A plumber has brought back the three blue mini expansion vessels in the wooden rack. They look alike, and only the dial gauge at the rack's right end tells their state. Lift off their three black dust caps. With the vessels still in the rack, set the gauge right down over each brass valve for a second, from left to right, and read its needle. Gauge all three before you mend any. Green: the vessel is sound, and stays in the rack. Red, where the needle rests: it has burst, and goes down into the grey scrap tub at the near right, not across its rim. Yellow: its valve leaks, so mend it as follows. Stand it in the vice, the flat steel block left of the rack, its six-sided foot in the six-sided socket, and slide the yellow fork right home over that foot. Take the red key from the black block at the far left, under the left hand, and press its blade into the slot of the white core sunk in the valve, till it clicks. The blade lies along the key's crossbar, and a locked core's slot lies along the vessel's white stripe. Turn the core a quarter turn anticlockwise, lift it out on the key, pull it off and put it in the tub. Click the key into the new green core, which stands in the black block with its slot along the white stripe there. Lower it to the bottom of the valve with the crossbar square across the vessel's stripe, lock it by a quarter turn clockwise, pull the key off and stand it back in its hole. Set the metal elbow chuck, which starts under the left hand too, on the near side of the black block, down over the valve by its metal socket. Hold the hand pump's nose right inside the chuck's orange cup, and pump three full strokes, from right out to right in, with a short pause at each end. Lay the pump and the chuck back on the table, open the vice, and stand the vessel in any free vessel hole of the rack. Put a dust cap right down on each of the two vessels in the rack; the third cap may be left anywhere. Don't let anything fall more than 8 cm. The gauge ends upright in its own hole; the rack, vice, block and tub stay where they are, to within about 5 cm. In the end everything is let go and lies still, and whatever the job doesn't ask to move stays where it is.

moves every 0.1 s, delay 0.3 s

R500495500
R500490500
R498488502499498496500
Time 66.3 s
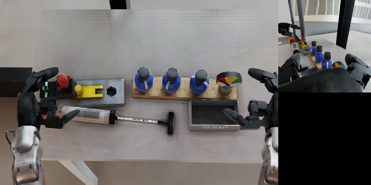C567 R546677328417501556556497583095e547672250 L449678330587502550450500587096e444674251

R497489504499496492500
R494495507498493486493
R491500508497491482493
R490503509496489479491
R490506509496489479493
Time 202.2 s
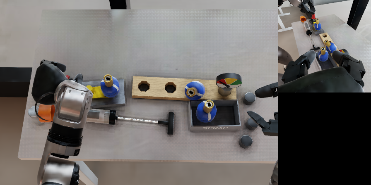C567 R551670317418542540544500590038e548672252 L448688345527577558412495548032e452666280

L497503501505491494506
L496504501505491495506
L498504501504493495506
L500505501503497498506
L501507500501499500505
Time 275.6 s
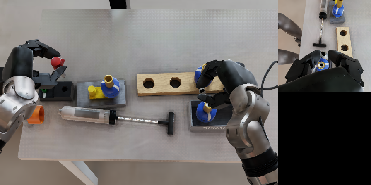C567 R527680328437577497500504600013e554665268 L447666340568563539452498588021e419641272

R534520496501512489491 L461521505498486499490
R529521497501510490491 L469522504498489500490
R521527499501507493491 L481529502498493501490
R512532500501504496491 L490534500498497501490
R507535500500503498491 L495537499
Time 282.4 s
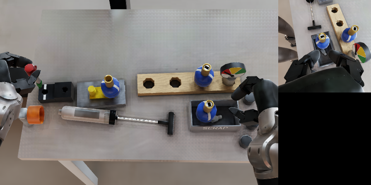C567 R546685323439577518527499596018e556668256 L430677343559564549433503574021e420645271

R506484493504504513500 L540483501503510500490
R506484493504504513500 L540484501502510500490
R506485493504505514500 L541485501502510500490
R503489495503503510500 L528488502502507499490
R503490495503503509500 L528488501502507499490
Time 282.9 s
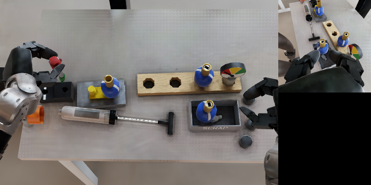C567 R549677320426560530537499593019e554669252 L447670343566564540446503584021e422644275

R503490494503503509500 L531487502502508500490
R503489493503503510500 L537485502503509499490
R502492494502502508500 L524488502503506500490
R500496496501500504500 L520490501502505499490
R499500498 L519489502502504499490
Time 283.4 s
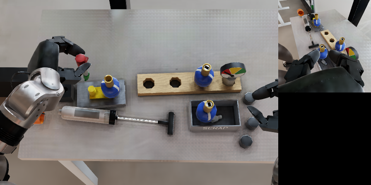C567 R551672318420547539543499590019e552670250 L462667342571564530458504591021e426644281

R498500498 L519489502503504499490
R498501498 L514494502503503499490
R498501498 L510498503503502499490
R498500499 L508498504503501499490
L504498505504500499490
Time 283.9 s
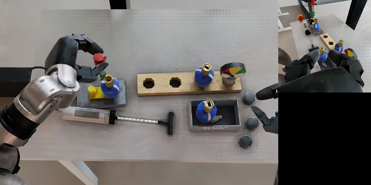C567 R552670317419542541545500589019e551671250 L470665341572565524465505594021e429644285

L502499505504500499490
L501500505504500498490
L501501504503500498490
L501499504503499498490
L501496504503499499490
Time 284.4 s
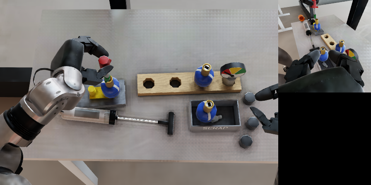C567 R552670317419542540544500590019e551671249 L472668341573565522467504594021e430646285

L502495504503499499490
L501495504503499499490
L501495504
L500494503
L500495503
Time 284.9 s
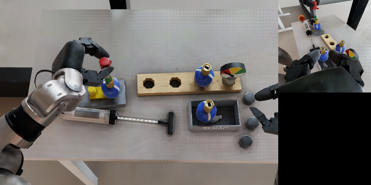C567 R552670317418542540544500590019e551671249 L473669341573565522467504594021e430646285

L500495502
L501496502
L500497501
L501498501
hold
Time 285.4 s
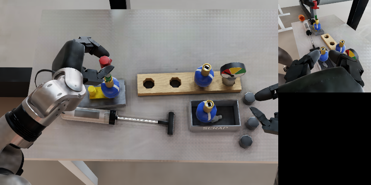C567 R552670317418542540544500590019e551671249 L473669342573564524467503594021e430647285

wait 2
L500501501
L500502501501499501490
L500502501
L500502500
L500505499
L500508499
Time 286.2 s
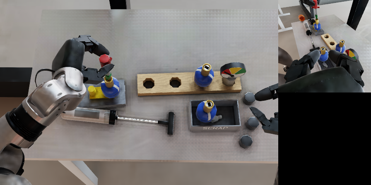C567 R552670317418542540544500590019e551671249 L473668343573563525466501594021e431647285

L500510499
L500511499
L501508499
L501506499
L501504498
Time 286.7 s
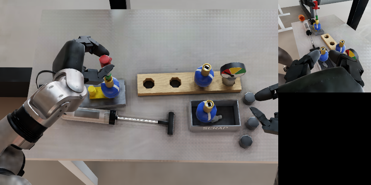C567 R552670317418542540544500590019e551671249 L473670343573563526466500594021e431647284

L500503498
L501503498
L501503498
L501503499
L500502499
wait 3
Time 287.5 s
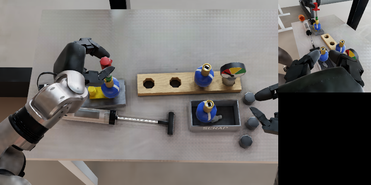C567 R552670317418542540544500590019e551671249 L473671343573564526466501594021e431648284

hold
L499504500
L499508501
L498510502
L498510502
L499509501
L499508501
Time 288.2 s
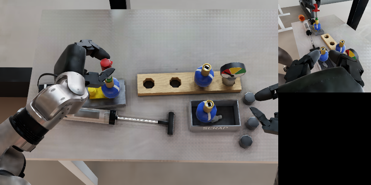C567 R552670317418542540544500590019e551671249 L472673342573564525466501594021e431649284

L500508501
L500507501
L500504501
hold
L500502500
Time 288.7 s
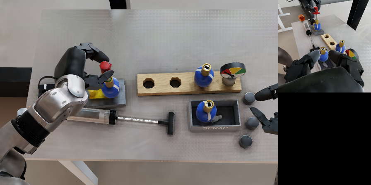C567 R552670317418542540544500590019e551671249 L472677343573564526466501594021e431650283

L500502500
L500502500
L500502499
L500502499
L500502499
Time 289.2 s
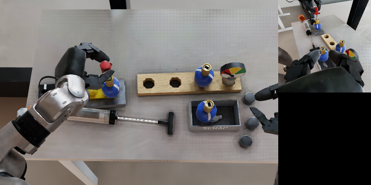C567 R552670317418542540544500590019e551671249 L472677343573563526466501594021e431650283

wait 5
L500501499499508500490
L500501499499515500490
L499501499500520500490
L500501499501521500490
L500501499501521500490
L500501499500522501490
L499501499500522501490
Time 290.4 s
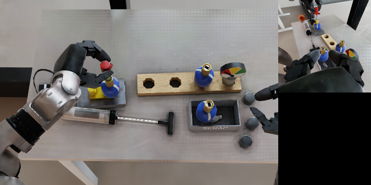C567 R552670317418542540544500590019e551671249 L472677343576563513482501598021e429647283

L498501499500522501490
L498501500500521501490
L499501500500521501490
L499501500501521500490
L498501499501521500490
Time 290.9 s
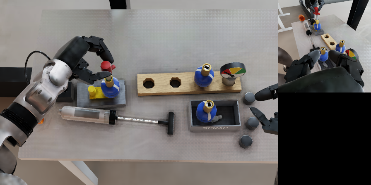C567 R552670317418542540544500590019e551671249 L472677343577563488515501599021e429645284

L498501499501514500490
L497501499501507501490
L498500499500502501523
L498500500500500501523
L498500500500500500516
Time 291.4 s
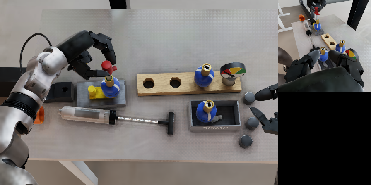C567 R552670317418542540544500590019e551671249 L473677343571563468541500591021e434645288

L501494502502501498511
L501494502502500498508
L501495502502500499507
L501495502502500499506
L500497502501500500505
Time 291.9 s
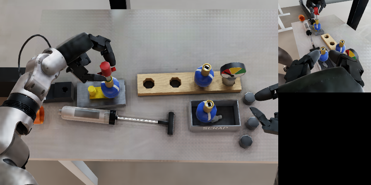C567 R552670317418542540544500590019e551671249 L472679342569564467541502591032e434645288

L499497502501492500505
L499498501500485500505
L500499499499480499505
L503500499499479499505
L502500499499479499505
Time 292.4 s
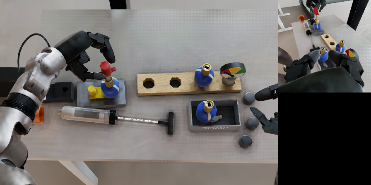C567 R552670317418542540544500590019e551671249 L471678343571565472537500593034e433645288

L502500499499479499500
L500500499499478500500
L500500499499478500500
L499501499499478500500
L499501499499478500500
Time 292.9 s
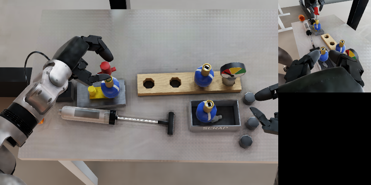C567 R552670317418542540544500590019e551671249 L472677343577564495507500600034e429645284

L500501498499479500500
L500501498499479500500
L500501498499479500500
L499501498499479500500
L498501498499487500500
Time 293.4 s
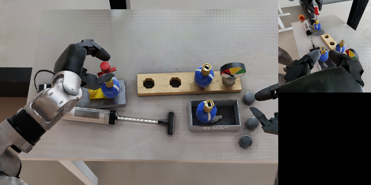C567 R552670317418542540544500590019e551671249 L472677343575563520474501596034e430648283

L497501498499494501500
L499501499500498501472
L500502498500500501472
L501502498500500500479
L501503498500501500490
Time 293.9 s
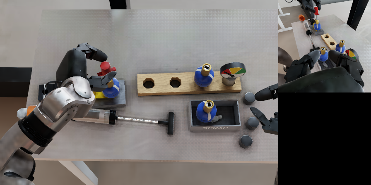C567 R552670317418542540544500590019e551671249 L472676343569563535454501589032e434653283

L501503499500500500490
L501502499499500501490
L500502499
L500502498
L501502499
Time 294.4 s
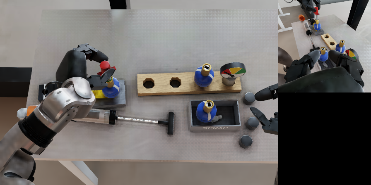C567 R552670317418542540544500590019e551671249 L472676343569563536454501589022e434653283

L501502499
L500502499
L500502499
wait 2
L500501500500508500490
L500501500500515500490
L500501499501521501490
L501501499501522501490
L500501499501523501490
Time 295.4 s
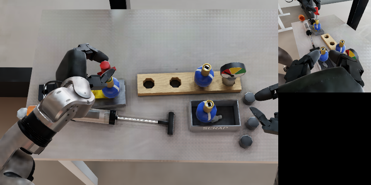C567 R552670317418542540544500590019e551671249 L472676343570563532457501591022e433652283

L500501500501523501490
L500501499501523501490
L500501499501522501490
L498502500501514501490
L498502500501507501490
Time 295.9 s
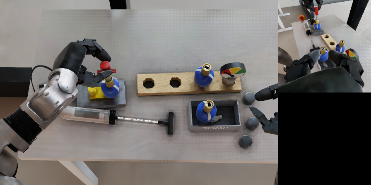C567 R552670317418542540544500590019e551671249 L472676343577563508489501599022e429646283

L498502500500502502522
L498502499500501502522
L497501500500500501516
L499494503503500500511
L499494503503500500509
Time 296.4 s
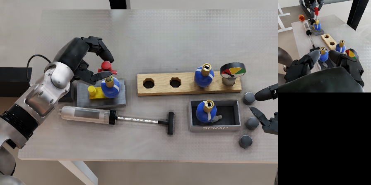C567 R552670317418542540544500590019e551671249 L472677342578563495505502600025e428645283

L499495503502500500507
L500495503502500500506
L500496502501500500505
L500498501501500500505
L500500500500493500505
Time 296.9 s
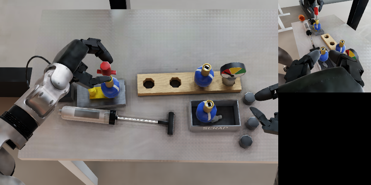C567 R552670317418542540544500590019e551671249 L472678342577564495506501600033e428645283

L500500500500487500505
L501501499499482499505
L501502498498480499505
L502502498498481499505
L501502497498482499500
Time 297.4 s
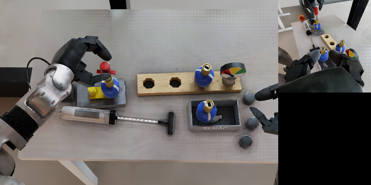C567 R552670317418542540544500590019e551671249 L471676343576564504496499600034e428646283

L501502497498488499500
L501502497498495499500
L501502498498499500472
L502503498498500500472
L502503498499500500479
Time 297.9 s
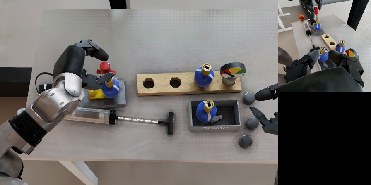C567 R552670317418542540544500590019e551671249 L472676343574564522471500596034e430649283

L502503498499501499489
L502503498499501499489
L502503498499501500489
L501503498
L500503498
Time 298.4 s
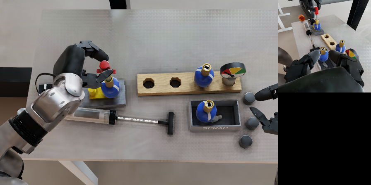C567 R552670317418542540544500590019e551671249 L472676343574563523471500596023e430649283

L500502499
L500502499
L500502499
L500502499
L500502499
L500502499
L500502499
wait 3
L500501499500506500490
L500501499500513500490
L499501500500518500490
L498501500500519500490
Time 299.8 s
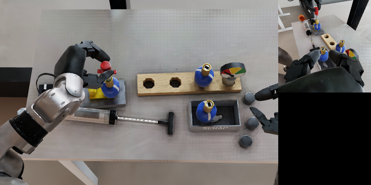C567 R552670317418542540544500590019e551671249 L472676343574563522472500596022e430649283

L498501500500520500490
L498501500500520501490
L498501500500521501490
L498501500501520501490
L497501500501519501490
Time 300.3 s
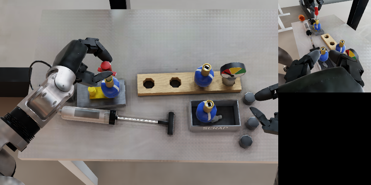C567 R552670317418542540544500590019e551671249 L472676343578563502498500600022e428646283

L498501500501519501490
L497501501500512501490
L497501501500506501490
L497501500
L498501500
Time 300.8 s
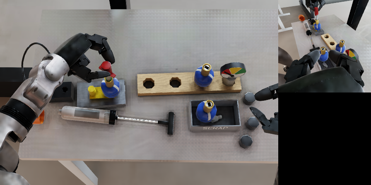C567 R552670317418542540544500590019e551671249 L473676343575563479527500596022e430644285

L498501501
L497501501
L497501501
hold
L499499500500493500490
L499497500500488500490
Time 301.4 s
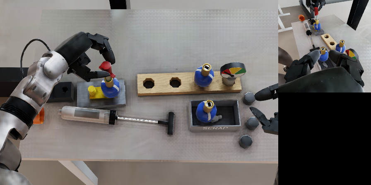C567 R552670317418542540544500590019e551671249 L473676343574563476531500595022e431644286

L499490500500489499490
L501483500500494498490
L501478501501497498490
L502473502502499498490
L504475503503501497490
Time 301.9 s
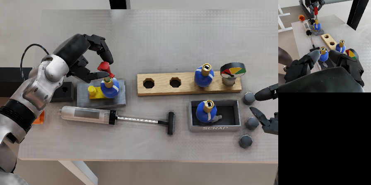C567 R552670317418542540544500590019e551671249 L472676342574565483521502598022e429644285

L504479504504501496490
L504485504504501496490
L504485504505501497490
L504486504504501497490
L504486504505501497490
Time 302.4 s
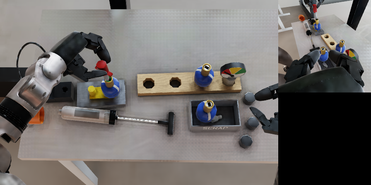C567 R552670317418542540544500590019e551671249 L471673342574565483519505598022e428641284

L503489503504500497490
L502492502503500498490
L501496501
hold
hold
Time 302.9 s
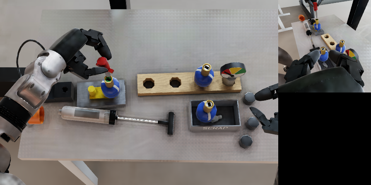C567 R552670317418542540544500590019e551671249 L472670342575564484520501598022e427641284

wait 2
L491504501499495501490
L482509501499489501490
L472515501498483502490
L467518500497480502490
L465518501497478502490
L464519501498478502490
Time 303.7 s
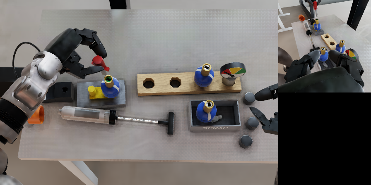C567 R552670317418542540544500590019e551671249 L468671343576564491512500599022e426641283

L464519500498478502490
L464519500498478503490
L476513500498485502490
L478512500498487502490
L478513500498487502490
